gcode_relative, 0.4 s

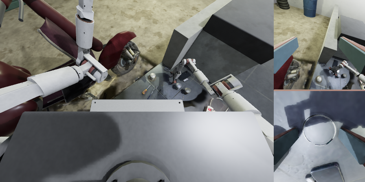R 626 -390 1, -1 0 -100, 99 14 -1, 77. L 721 -57 766, 70 -57 -44, -55 -81 18, 78. Base. Camera 117 1 947, 37 0 -93, 0 -100 0

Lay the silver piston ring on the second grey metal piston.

T1 G91 G1 X4.0 Y0.9 Z3.9 A0.2 B-0.3 C0.2 S60.4
